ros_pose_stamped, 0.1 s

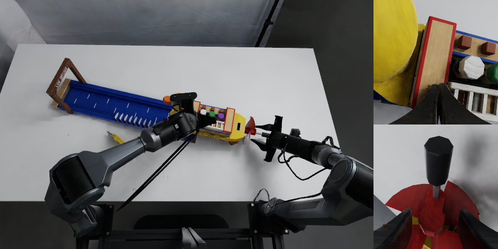R 282 -281 65, 51 56 -65, -85 20 -50, 45. L 308 -42 135, 45 -22 -87, -5 -97 23, 0. Camera -6 2 851, 38 -2 -92, -1 -100 2
right_pose: {position: {x: 0.2818, y: -0.2806, z: 0.0653}, orientation: {x: -0.634, y: 0.652, z: 0.023, w: 0.416}}
right_gripper: {position: 0.0448}
left_pose: {position: {x: 0.3082, y: -0.0422, z: 0.1350}, orientation: {x: 0.966, y: 0.004, z: 0.231, w: 0.116}}
left_gripper: {position: 0.0000}

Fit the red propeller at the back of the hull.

right_pose: {position: {x: 0.2731, y: -0.3004, z: 0.0799}, orientation: {x: -0.632, y: 0.656, z: 0.014, w: 0.412}}
right_gripper: {position: 0.0456}
left_pose: {position: {x: 0.2987, y: -0.0371, z: 0.1124}, orientation: {x: 0.974, y: 0.005, z: 0.205, w: 0.094}}
left_gripper: {position: 0.0001}
